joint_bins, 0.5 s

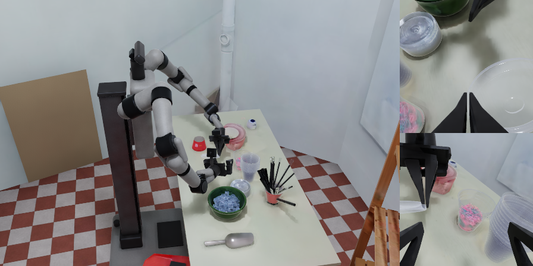R joints -30 69 -78 -89 24 -57 1, 359 -177 137, 59 80 -11, 79 -54 27, 89. L joints -37 38 -67 -98 8 0 -44, 359 -66 93, -14 -76 -63, -95 29 -15, 3. Camera 63 -1591 1285, 11 82 -56, 99 -13 0

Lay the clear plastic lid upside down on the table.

137 137 134 106 162 158 135 255 107 115 109 126 103 163 120 0
